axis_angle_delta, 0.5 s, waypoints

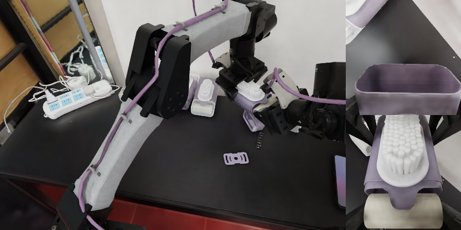R 342 -145 116, 66 44 -61, 65 -74 17, 61. L 417 -82 106, 10 -13 -99, 66 -73 16, 72. Camera -81 0 562, 64 17 -75, 16 -98 -8

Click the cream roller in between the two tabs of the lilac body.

right position: 0.0 -0.1 0.0; rotation: 0.94 0.33 -0.08 0.5; gripper: 8.9
left position: 0.0 0.1 0.0; rotation: -0.30 0.46 -0.83 0.6; gripper: 3.1
